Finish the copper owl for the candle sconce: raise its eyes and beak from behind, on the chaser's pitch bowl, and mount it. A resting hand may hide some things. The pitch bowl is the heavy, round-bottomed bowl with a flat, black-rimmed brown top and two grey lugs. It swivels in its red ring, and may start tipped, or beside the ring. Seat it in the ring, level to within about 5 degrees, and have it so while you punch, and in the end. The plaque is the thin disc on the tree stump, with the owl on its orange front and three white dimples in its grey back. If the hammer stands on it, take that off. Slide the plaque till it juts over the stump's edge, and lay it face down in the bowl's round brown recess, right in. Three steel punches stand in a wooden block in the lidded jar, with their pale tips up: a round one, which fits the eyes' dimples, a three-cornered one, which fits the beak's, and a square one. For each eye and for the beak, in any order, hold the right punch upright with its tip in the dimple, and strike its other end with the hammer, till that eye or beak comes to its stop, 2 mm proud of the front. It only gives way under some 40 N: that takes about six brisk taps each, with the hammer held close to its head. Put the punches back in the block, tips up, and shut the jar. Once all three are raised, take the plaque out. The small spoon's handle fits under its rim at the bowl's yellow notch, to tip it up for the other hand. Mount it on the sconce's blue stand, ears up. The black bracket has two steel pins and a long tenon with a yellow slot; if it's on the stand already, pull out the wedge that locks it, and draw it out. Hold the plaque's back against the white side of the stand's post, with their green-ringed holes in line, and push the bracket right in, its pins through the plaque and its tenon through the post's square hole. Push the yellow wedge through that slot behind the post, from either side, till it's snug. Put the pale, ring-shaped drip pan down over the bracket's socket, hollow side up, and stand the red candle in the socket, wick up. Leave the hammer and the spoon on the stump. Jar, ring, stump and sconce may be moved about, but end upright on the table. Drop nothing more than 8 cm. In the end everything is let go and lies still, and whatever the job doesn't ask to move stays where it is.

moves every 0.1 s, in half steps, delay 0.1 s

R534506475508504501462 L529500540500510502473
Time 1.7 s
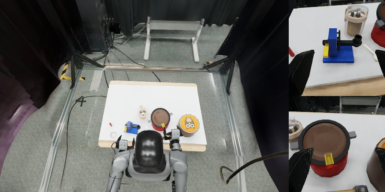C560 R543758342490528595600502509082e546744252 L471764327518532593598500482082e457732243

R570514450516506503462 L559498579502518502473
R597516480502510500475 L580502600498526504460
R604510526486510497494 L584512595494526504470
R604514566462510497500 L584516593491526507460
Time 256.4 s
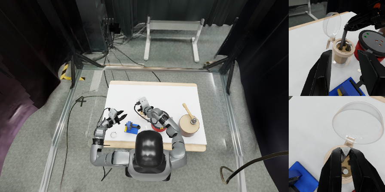C560 R494761382464568564587500549011e542726325 L467749364573527563568483428034e432736289

R498514500
R502516502
R502518502
R502518502
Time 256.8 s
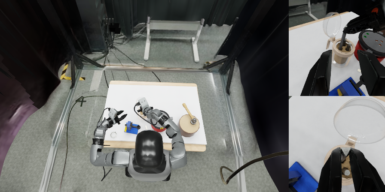C560 R493763382464568564587500549011e541727325 L467749364573527563568483428034e432736289

R500516502
R500516502
R500516502
R500518500
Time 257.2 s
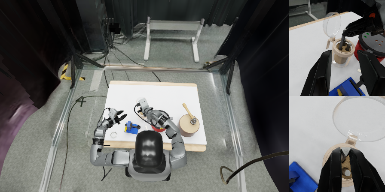C560 R493766382464568564587500549011e541728324 L467749364573527563568483428034e432736289

R500518500
R500516502
R500516502
R500518502
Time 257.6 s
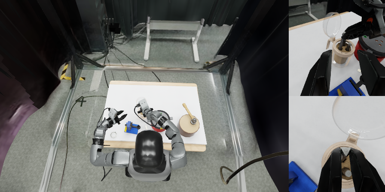C560 R493768382464568564587500549011e540729324 L467749364573527563568483428034e432736289

R500516500
R500516500
R500518500
R500516502
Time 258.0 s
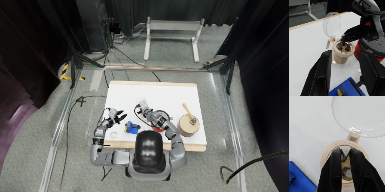C560 R493771382464568564587501549011e540730323 L467749364573527563568483428034e432736289

R500516502
R500518502
R500518500
R502512500
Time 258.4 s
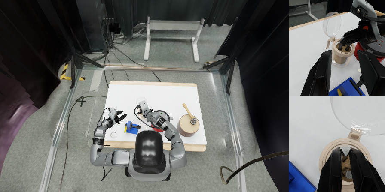C560 R493774382464568564587501549011e539730323 L467749364573527563568483428034e432736289

R500506500
hold
hold
hold
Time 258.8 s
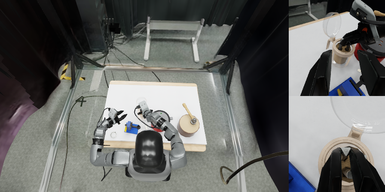C560 R493774382464568564587501549011e539731323 L467749364573527563568483428034e432736289

hold
hold
hold
hold
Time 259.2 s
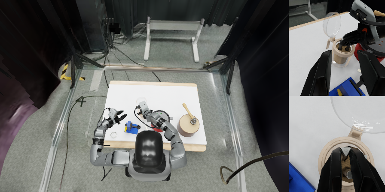C560 R493775382464568564587500549011e539731322 L467749364573527563568483428034e432736289

R500500500502500500514
R500498500502498500508
R500498500500500500505
hold
R505482492
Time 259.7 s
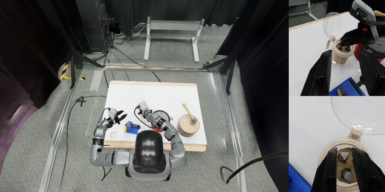C560 R493774382464567565587500549019e539731322 L467749364573527563568483428034e432736289

R509460485
R506464451500490504509
R499484418500480504509
R488502385503470508516 L532502548495482510467
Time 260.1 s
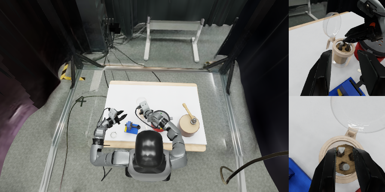C560 R496770378463567564586499551024e544732321 L467749364573527563568483428034e433736290

R483508371507464507512 L564502593488464523467
R485516367507462507507 L583506606482460528480
R481512371509462507500 L576520592476460528500
R482510401509470507500e541508464 L572530588474460528500
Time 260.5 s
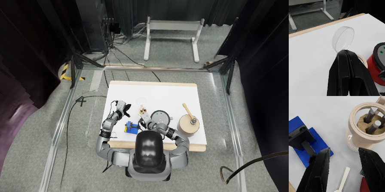C560 R495774357449565557575501566037e556739312 L478747379557536574581488443000e440737304

R482510425506476505500e528502478 L574530596474458530500
R481518463502486504500 L559530583478464528500
R477524488498492504500 L540528569482468528500
R488522501 L520528545488478519500
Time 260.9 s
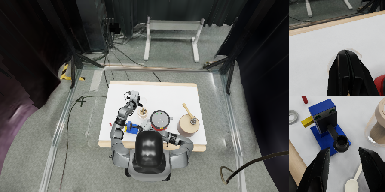C560 R491776346439560552565500576037e560740308 L492749397532553579594494466000e458733322

R498514502 L515524531493488515500
R502506498 L504522522501494508500
R502504498 L509518517502500506500
R502504498 L511506511504504504500
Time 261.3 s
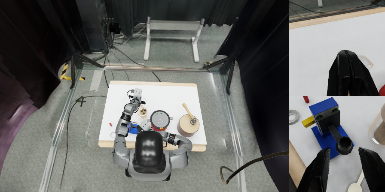C560 R491777346439561552565501576037e559741308 L492755400524558578596497473000e464731326

R502504498 L512498505504504504500
R502504498 L514492503504504504500
R502504498 L512492501504504504500
R502504498 L512492501504504504500
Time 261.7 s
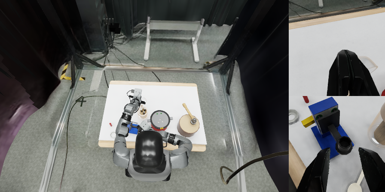C560 R491778347440561552565500576037e559741308 L492756401523557578596498473000e465731326

R502504498 L514492501504504504500
R502502498 L512492501502504504500
L514492501502504504500
L514492501502504502500
L512492501502504504500
L514492501502506502500
L514492501502504504500
L512492501502504504500
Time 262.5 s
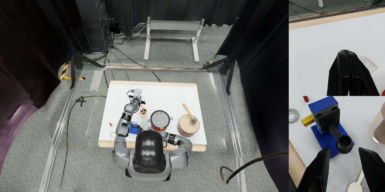C560 R491778346440561552565501576037e559741308 L492756401523557579596498473000e465731326

L512492501502504504500
L514492501502504504500
L512492501502504504500
L512492501502504504500
L514492501502504504500
L512492501502504504500
L514492501502504504500
L514492501502506502500
L512492501502504504500
L512492501502504504500
L512492501504504504500
L514492501502504504500
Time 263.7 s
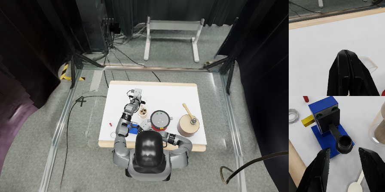C560 R491778346440561551565501576037e559741308 L492756401524557578596498473000e465731326

L519498490504510504500
L524506480504514504500
L525506462504524502500
L526508446500530504500
L525510438498536504500
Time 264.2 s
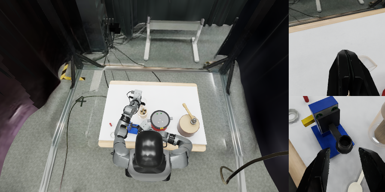C560 R491778346440561551565501576037e559741308 L492755399528553580594499467000e462733323

L525512434498538504500
L523520438498542502500
L523526440498548502500
L520528448498550502500
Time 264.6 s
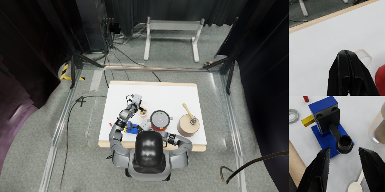C560 R491778346440561551565501576037e559741308 L494756389544553572586500448000e454736319

L524514456504552498500
L523506464508552497500
L519514466506550498500
L515520469506550498500
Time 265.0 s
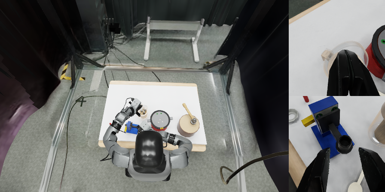C560 R491778346440561551565501576037e559741308 L496761381563553556567499426000e447735315

L512526471506550498500
L510532473506546498500
L508532477504540500500
L509524483506534500500
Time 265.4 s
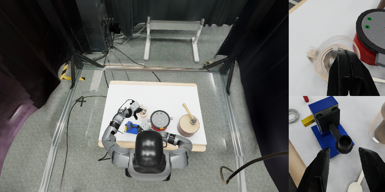C560 R491778346440561551565501576037e559741308 L497767375579550536542498409000e447735315

L509516489504526500500
L507514491504520500500
L508512495504516500500
L508514495504514500500
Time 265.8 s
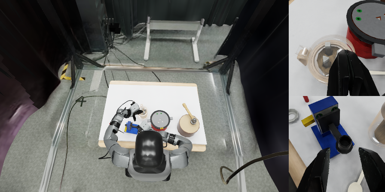C560 R491778346440561551565501576037e559741308 L497770374583549528532499405000e449735317

L508508497502510500500
L506508498502510502500
L508508497502512502500
L508508497502512500500
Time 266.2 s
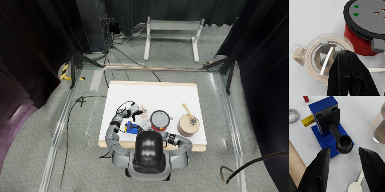C560 R491778346440561551565501576037e559741308 L497772373584549523527499404000e451735318

L506504500502508500500
L506502500
L506500500
L506500500
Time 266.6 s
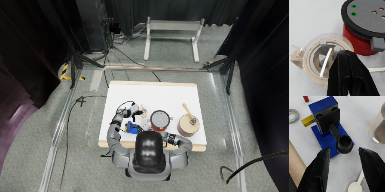C560 R491778346440561551565501576037e559741308 L497773373585547522525500403000e453735319

L506500500
L506500500
L506500500
L506500500
L506500500
L506500500
L506500500
L504502500
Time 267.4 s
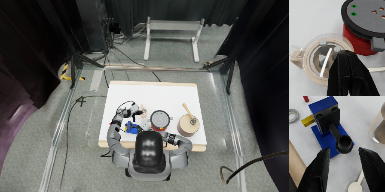C560 R491778346440561551565501576037e559741308 L497773373585548521524500403000e453735319

L504502498
L504500498
L506500498
L504502498
L504500500
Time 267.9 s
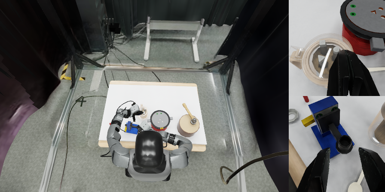C560 R491778346440561551565501576037e559741308 L498773373585548521524500403000e453735319

L504502500
L504502500
L504502500
L504500500
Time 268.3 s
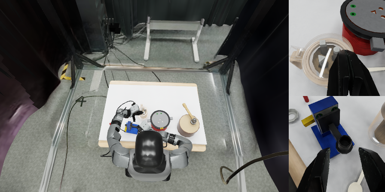C560 R491778346440561551565501576038e559741308 L498773373585548521524500403000e453735319

L504500498
L504500498
L504500498
hold
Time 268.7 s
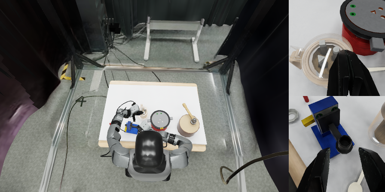C560 R491778346440561551565501576038e558741308 L498773373585548521524500403000e452735318

hold
R491514511502502498500 L488480495500496502514
R480528522 L471458490500492502506
R478534528 L452460480502480498508
R484532527 L451470470503470494500
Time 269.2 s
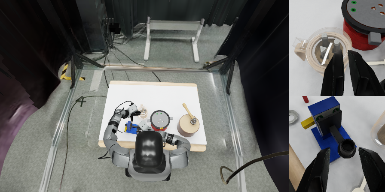C560 R488780348440561552566501575038e556742309 L492770371583551524528500404007e446734315

R494520519 L447484464503464494515
R499510510 L447482466505462494512
R502504504 L460480483507470493506
R502502502502500500463 L460480481507470493510
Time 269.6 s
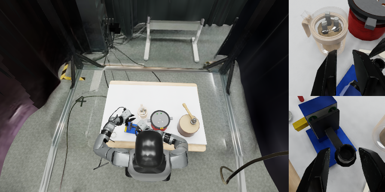C560 R487783350441561552566501575038e553742309 L480771363575551542549499413021e435734300

R502500502502500500463 L446486478508466495509
R502502502502500500476 L452490480504472498505
R502502502500500498480 L455482486508470495500
R500502502500500498480 L446486480508466495500
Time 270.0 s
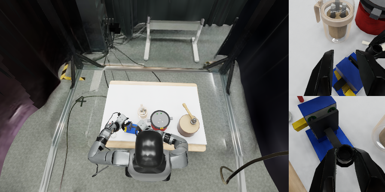C560 R487783350440561553566500575021e553742309 L472771358567550555564499423029e430732290

R502502502500500498480 L440494473506464498500
L449484484510470497500
L453484490510472497500
L453490486506474498500
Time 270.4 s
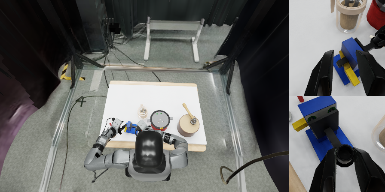C560 R487783351441561553566500575021e553742309 L464772353556549566576499436029e428729282

L467490493506482500500
L471488494506484500500
L471492492504484500500
L469496489502484500500
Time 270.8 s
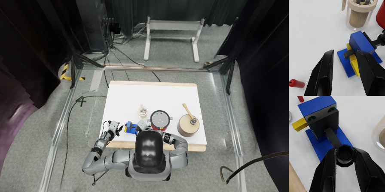C560 R487783351441561552566500575021e553742310 L458772350549548573583500445029e428728277

L473494492504486500500
L477494494504488500500
L479496494502490500500
L481496494502490500500
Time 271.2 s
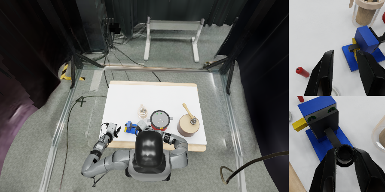C560 R487783351440561552566500575021e553742310 L454772349543547577587500451029e428726274

L481498492502490500500
L481498494502490500500
L486498495502494500500
L492496499
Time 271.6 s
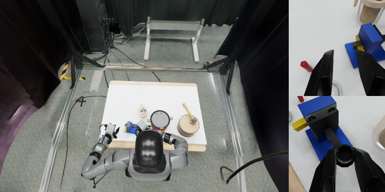C560 R487783351440561552566500575021e553742310 L452772347540547579589500455029e428726272

L494498498
L494500498
L494500498
L494500498
L494500498
L494500498
L496500498
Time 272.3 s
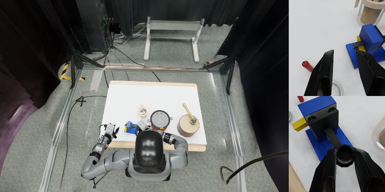C560 R487783351440561552566500575021e553742310 L451771347539547579590501456029e428726272

hold
hold
hold
R492498503500506500490
R487496509500510500490
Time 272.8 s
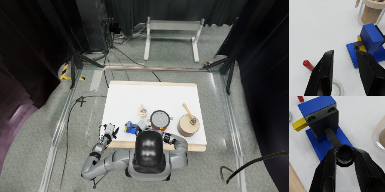C560 R486783351441561553566500575021e552743310 L451771347539547580590501456029e428725271

R483498513500516500490
R483498517500518502490
R482496520500518502490 L500514500
R482496522500520502490 L500528502
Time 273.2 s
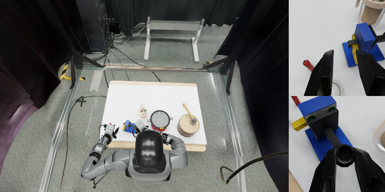C560 R483783352446561557572500569021e547744310 L451771348538546580590500457029e428727271

R484498523500520500490 L500540502500500500500
R484496521500518502490 L502542500
R491496517500514502490 L502532498
R491496517502514502490 L502526498
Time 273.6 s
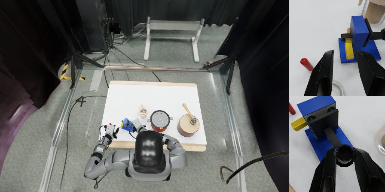C560 R479783355451562562578500562021e541744310 L451777349538545581591500458029e430731272

R491496517502514502490 L502522500
R489496517502514502490 L504520502
R493496511500508500490 L504520502
R499494508 L506520502
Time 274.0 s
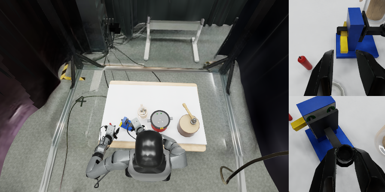C560 R477784356455562564582501557021e538744309 L451780349538545581591500458029e431733273

R500494506 L506520503
R500496504 L506514502
R500496504 L504510500
R500496504 L504504498
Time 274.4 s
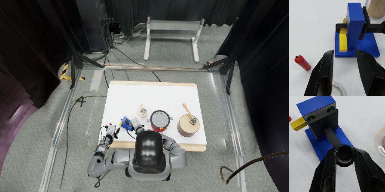C560 R477783356455562564582500557021e537744310 L451782350537545581591500458029e432735274

R500496504 L504504498
R500496504 L504502498
R500496504 L504502498
R500496504 L504502498
R500496504 L504502498
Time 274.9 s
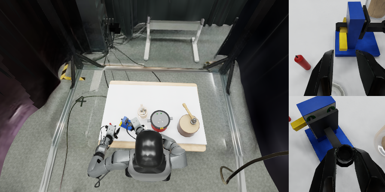C560 R478783357455562565582500557021e537744310 L451782350537546581591500458029e432735274

R500496502 L504502498
L504502498
R498496500
R498496500
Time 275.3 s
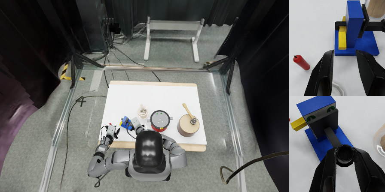C560 R478783357456562565583500556021e537744310 L451782350538546580590500457029e432735274

R498496500
R498496500
R498496500
R498496500
R496496500
R496498500
R496498500
R496498500
R496498500
R496498498
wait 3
R496498500 L503512512504498498500
L508520519506498496500
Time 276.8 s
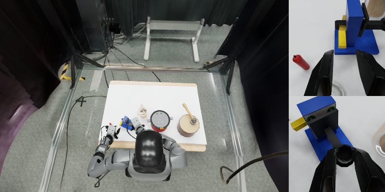C560 R478783357456562565583500556021e537744310 L452782350538546580590500457029e432736274

L508526521508498495500
L503522512
L503518510504500498500
L505514510
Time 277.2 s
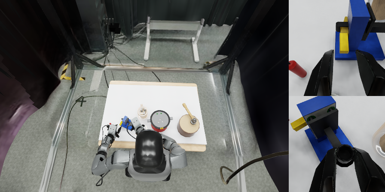C560 R478783357456562565583500556021e537744310 L453786354538542582591500458029e436740277

L507514511
L504510506
L507510507
L509508509
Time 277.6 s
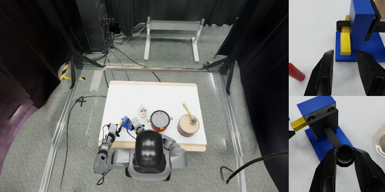C560 R478783357456562565583500556021e537744310 L453788355539541583591499458029e437742279

L509508511
L504506506
L504504502
L504502500502500498471
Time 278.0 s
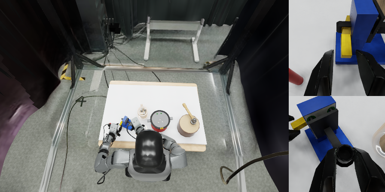C560 R478783357456562565583500556021e537744310 L454788357539541583591500458029e438743281

L504502500502500498471
L504500502502500500484
L502500502500500500488
L504500500500500500488
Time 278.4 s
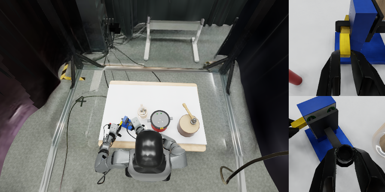C560 R478783357456562565583500556021e537744310 L454789356539541583591499457013e438743281

L504500500500500498488
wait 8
L498502494
L495502486
L490504481
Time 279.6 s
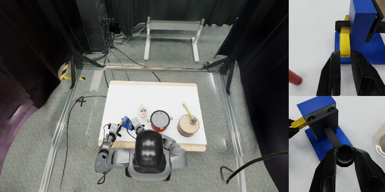C560 R478783357456562565583500556021e537744310 L454789356539540583591500458013e438743280

L490504477
R504500502 L490506475
R506500503 L490506475
R508500505 L490506475
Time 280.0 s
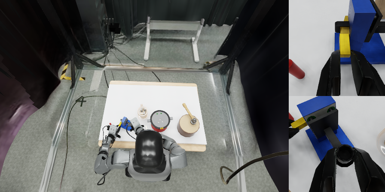C560 R476783356454562563581502558021e537744310 L453788354538539584591500459013e438743279

R511500509504506498490 L490506473
R513500511504506498490 L490508471
R515502513504506498490 L489508469
R517502515504508498490 L490508471
